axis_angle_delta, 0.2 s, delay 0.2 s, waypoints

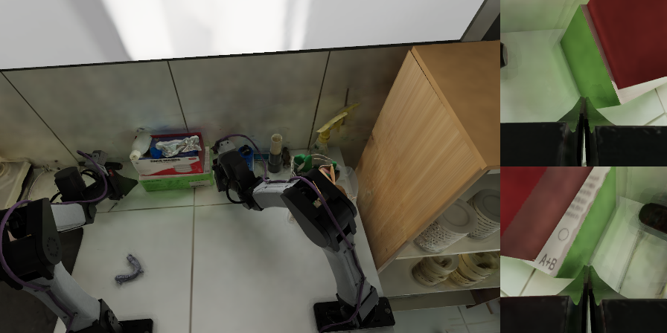R 443 35 40, 73 51 -46, 48 -86 -19, 0. L 436 301 55, 78 -51 -37, -35 -83 43, 0. Camera -93 -47 893, 55 -3 -83, -8 -100 -2

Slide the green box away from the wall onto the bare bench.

right position: 2.3 0.6 0.4; rotation: -0.49 -0.85 -0.19 4.8
left position: 2.6 -0.6 -0.7; rotation: 0.50 -0.45 0.74 2.8
